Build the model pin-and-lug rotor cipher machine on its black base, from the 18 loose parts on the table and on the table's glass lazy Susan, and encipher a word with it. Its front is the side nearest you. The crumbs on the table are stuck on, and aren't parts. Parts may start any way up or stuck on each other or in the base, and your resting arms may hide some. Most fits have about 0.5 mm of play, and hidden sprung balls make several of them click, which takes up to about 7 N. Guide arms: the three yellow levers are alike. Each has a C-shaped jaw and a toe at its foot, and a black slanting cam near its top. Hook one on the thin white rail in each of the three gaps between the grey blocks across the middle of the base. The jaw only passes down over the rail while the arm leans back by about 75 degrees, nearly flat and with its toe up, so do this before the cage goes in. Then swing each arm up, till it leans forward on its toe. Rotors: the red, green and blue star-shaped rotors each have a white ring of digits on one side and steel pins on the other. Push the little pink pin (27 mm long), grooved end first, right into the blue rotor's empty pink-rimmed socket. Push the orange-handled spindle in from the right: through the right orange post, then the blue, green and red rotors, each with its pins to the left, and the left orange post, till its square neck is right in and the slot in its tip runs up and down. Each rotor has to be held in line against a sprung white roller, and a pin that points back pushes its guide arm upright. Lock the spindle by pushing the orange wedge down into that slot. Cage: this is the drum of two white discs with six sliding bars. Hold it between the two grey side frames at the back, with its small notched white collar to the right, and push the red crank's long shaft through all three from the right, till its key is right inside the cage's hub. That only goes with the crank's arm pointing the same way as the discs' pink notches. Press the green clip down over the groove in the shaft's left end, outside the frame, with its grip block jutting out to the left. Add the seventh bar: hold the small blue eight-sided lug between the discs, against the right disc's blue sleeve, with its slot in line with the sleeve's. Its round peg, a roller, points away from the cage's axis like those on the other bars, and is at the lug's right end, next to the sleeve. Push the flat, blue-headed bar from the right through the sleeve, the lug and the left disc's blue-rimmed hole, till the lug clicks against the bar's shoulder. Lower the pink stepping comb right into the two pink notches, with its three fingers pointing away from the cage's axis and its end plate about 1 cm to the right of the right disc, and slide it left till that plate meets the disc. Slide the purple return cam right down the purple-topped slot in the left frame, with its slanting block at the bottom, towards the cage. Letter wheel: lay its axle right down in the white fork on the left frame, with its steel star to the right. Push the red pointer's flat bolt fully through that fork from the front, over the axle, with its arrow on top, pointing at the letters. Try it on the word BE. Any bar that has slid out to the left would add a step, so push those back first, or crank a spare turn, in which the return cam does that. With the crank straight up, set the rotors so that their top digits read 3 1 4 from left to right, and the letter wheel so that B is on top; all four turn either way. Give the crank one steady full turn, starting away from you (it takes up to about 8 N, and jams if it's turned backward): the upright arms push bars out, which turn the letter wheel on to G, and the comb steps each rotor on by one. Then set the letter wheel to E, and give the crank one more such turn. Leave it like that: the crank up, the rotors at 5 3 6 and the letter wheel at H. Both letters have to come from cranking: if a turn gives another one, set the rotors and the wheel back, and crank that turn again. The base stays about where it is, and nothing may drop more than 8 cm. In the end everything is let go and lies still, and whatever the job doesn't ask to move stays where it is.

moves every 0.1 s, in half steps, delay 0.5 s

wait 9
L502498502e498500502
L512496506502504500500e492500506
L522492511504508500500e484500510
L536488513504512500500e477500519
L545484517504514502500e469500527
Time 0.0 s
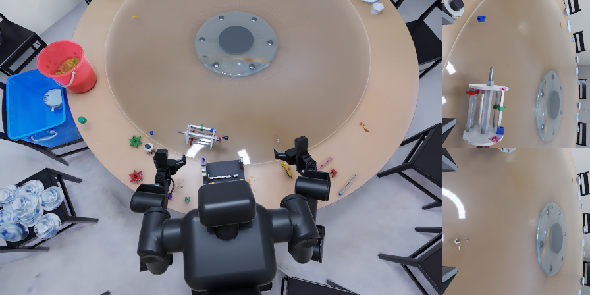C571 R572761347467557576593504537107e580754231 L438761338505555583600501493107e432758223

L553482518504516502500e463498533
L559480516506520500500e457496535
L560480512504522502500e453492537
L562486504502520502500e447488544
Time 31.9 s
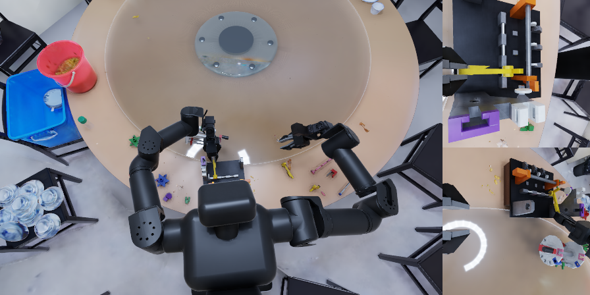C571 R571762345435576495492500600027e629709266 L487785334504586450400499491008e429708316

hold
hold
hold
L498504500
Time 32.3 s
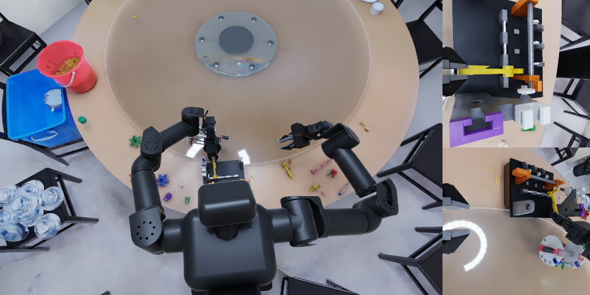C571 R571762345435576495492500600027e629709266 L488787334503586449400499492008e430710316

L498510500
L500508500
L502508500
L500510500
L500510500
L500510500
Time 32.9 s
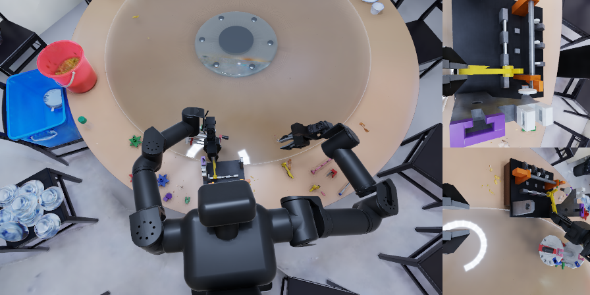C571 R571762345435576495492500600027e629709266 L487788334503586449400498492008e431710316

L500512500
L500508500
hold
hold
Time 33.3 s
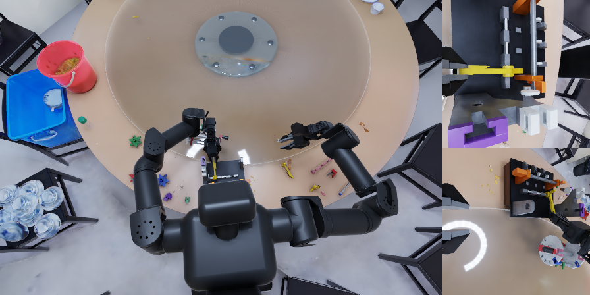C571 R571762345435576495492500600027e629709266 L488790334503586449400499492008e432712315

hold
hold
L500496498508500500506
L500492496516500500500
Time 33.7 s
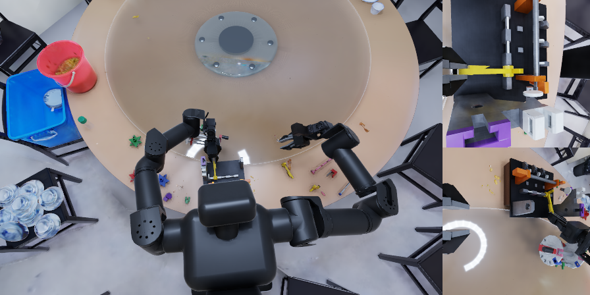C571 R571762345435576495492500600027e629709266 L487792334503586449400499492008e433712315

L500484496520500501500
L500484494520500501500
L500484494518502501500
L500484494518502501500
L502486492520502501500
L500486492520500501500
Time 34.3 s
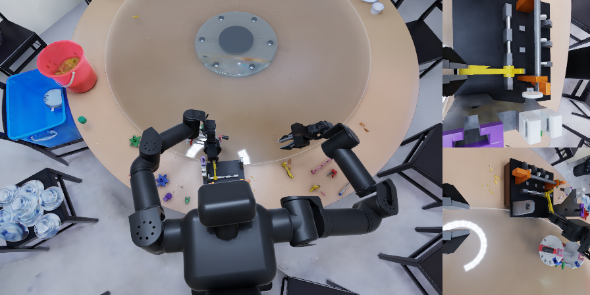C571 R571762345435576495492500600027e629709266 L488791334503590456400499491008e428709315

L500486490518500501500
L502486490518502501500
L502486490518502501500
L500488488518500499500
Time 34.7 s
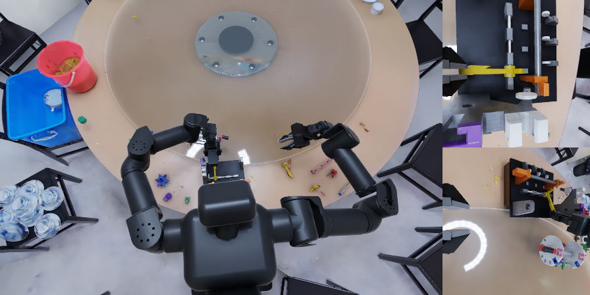C571 R571762345435576495492500600027e629709266 L488789333501595469400498492008e420704314

L500488488518500499500
L500488488518502501500
L502488486518502501500
L502488486520500501500
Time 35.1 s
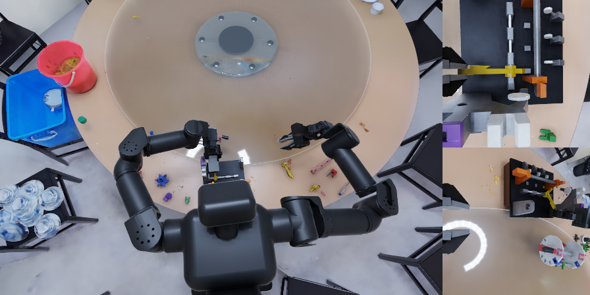C571 R571762345435576495492500600027e629709266 L488786332500599483400498492008e415701313

L500488484518500501500
L502488484518502501500
L501488482514502502500
L501488478510500502500
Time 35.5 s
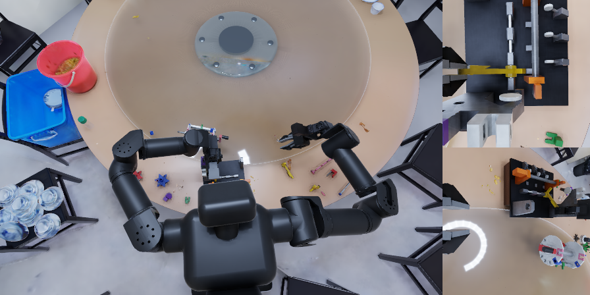C571 R571762345435576495492500600027e629709266 L488784331499600497400499492008e411699311

L501488476
L501488474
L501488474
L501490472
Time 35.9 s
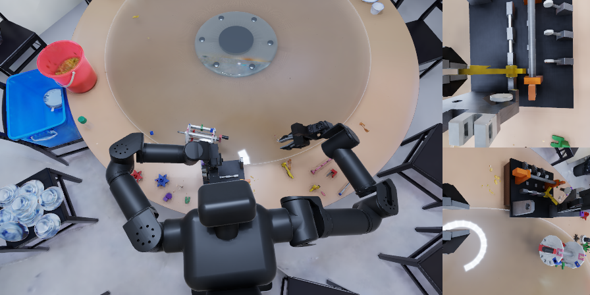C571 R571762345435576495492500600027e629709266 L488782328498599512400499492008e408699310

L501490472
L501492474
L501494474
L501496472
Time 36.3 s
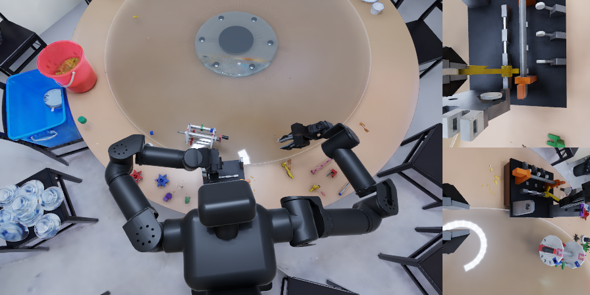C571 R571762345435576495492500600027e629709266 L488779324497599515400499491008e408699309

L501498482
L502498484
L501498482
L501498480
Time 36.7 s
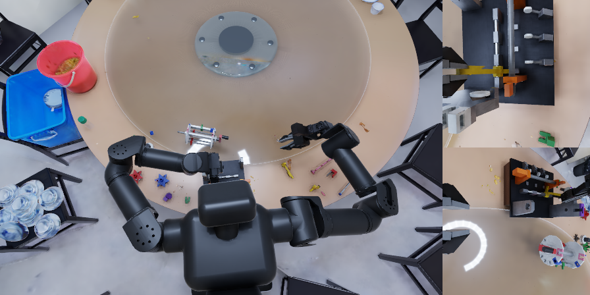C571 R571762345435576495492500600027e629709266 L489778319497599515400499492008e407699309

L502498486
L502498488
L502498486
L502498484
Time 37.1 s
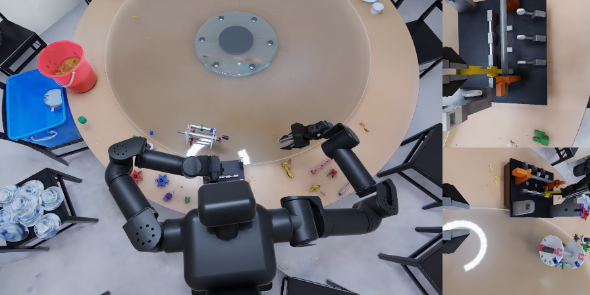C571 R571762345435576495492500600027e629709266 L489777316497599515400499491008e407700309

L502500484
L502498488
L500498492
L500498496
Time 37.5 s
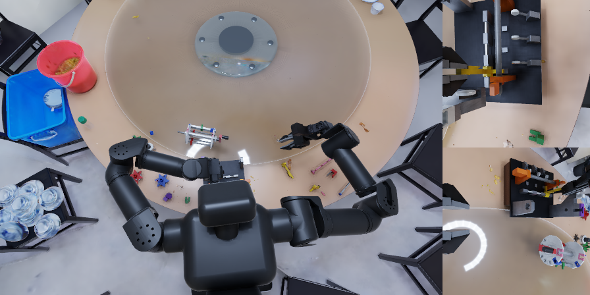C571 R571762345435576495492500600027e629709266 L489777314497599515400499491008e407700309

hold
hold
hold
L500500498500500500520
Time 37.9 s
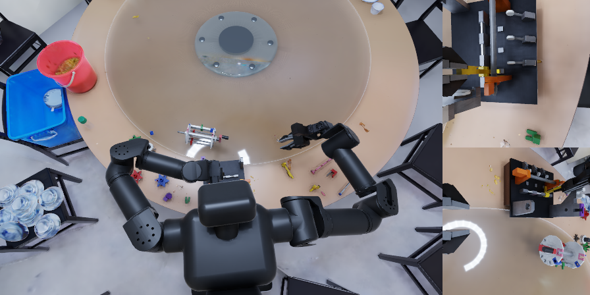C571 R571762345435576495492500600027e629709266 L489777312497599515400499491008e407701309

L500500500500500500520
L500502502500500500514
hold
L500482500
L500462496
L496442486496500498500
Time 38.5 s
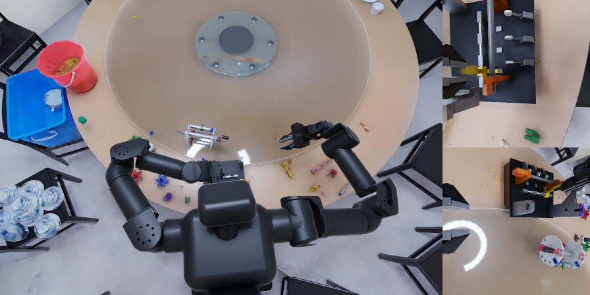C571 R571762345435576495492500600027e629709266 L489777311497599515400499492019e407701309

L489432472490498496500
L487468476490500496500
L488508484492500496500e484490490
L488522486492498498500e488496492
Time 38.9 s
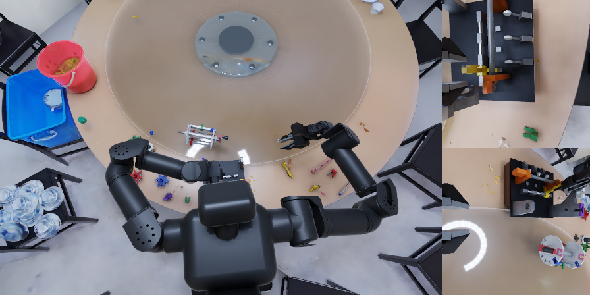C571 R571762345435576495492500600027e629709266 L489775311497599514400498492027e407700308

L488518490494500500500
L492516490494500500500
L492516492
L494514492496500500500
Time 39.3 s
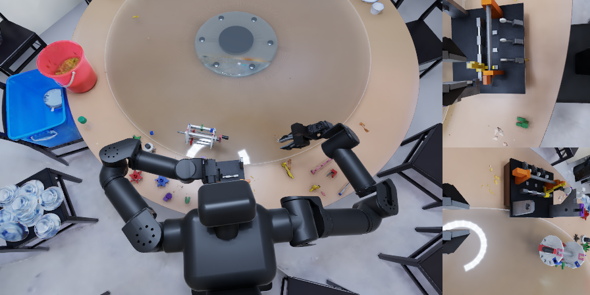C571 R571762345435576495492500600027e629709266 L487767305499600507400499492027e403697306

L494512492494500500500
L494512494
L494512496496498500500
L496508496
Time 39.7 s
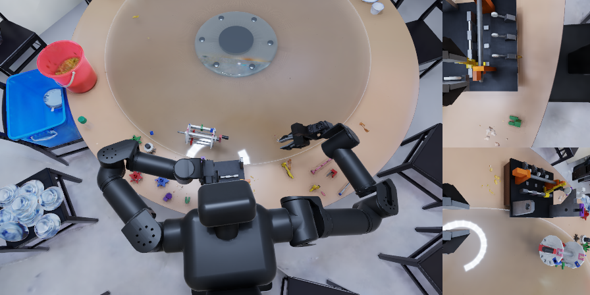C571 R571762345435576495492500600027e629709266 L485770303499600503400499492027e401697305

L498506500
L498504500
hold
hold
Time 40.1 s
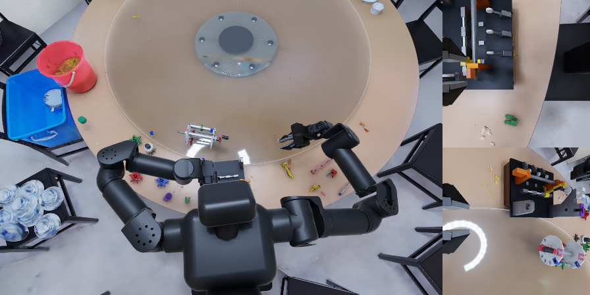C571 R571762345435576495492500600027e629709266 L484772302499600500400499492027e400698304

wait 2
L500520500500500498516
L500534500500500498516
L496534498498500500510
L498522498
L500518500
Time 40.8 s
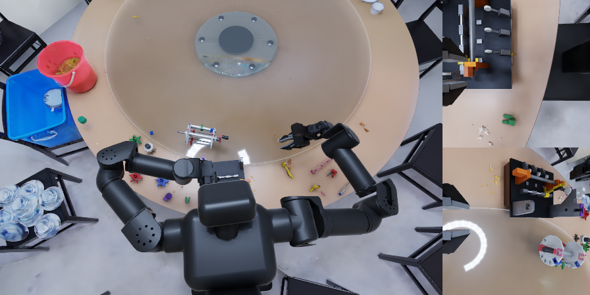C571 R571762345435576495492500600027e629709266 L483773301499600499400499491027e400698304

L500518500
L500516498
L500514498
L502508500
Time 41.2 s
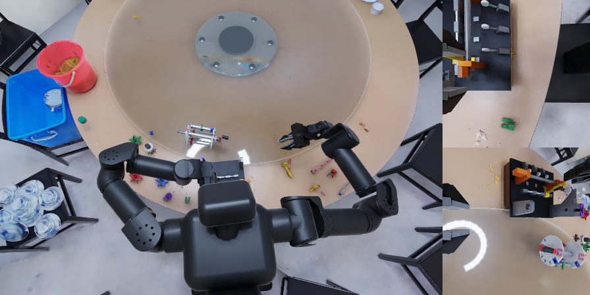C571 R571762345435576495492500600027e629709266 L483778302500600499400500491042e400700303

L500508500
L502510500
L500512498
L500510498
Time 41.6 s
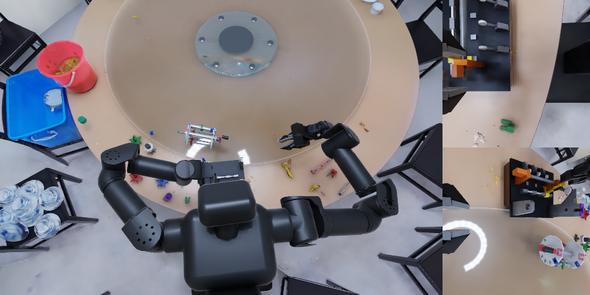C571 R571762345435576495492500600027e629709266 L483782302500600499400500491042e400702303

L500504498
hold
hold
hold
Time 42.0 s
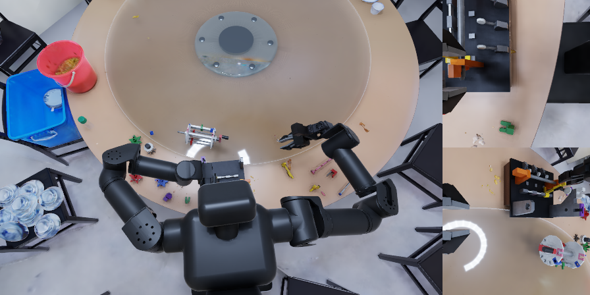C571 R571762345435576495492500600027e629709266 L483783302500600499400500491042e400702303

L502500500500500500460
L502500500500500500460
L500500500500500500471
L498500500500500500483
L500500500500500500483
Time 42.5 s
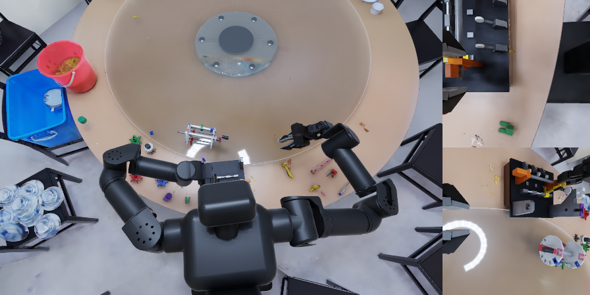C571 R571762345435576495492500600027e629709266 L483784301500600499400500491042e401703303

L500500500500500500483
hold
hold
hold
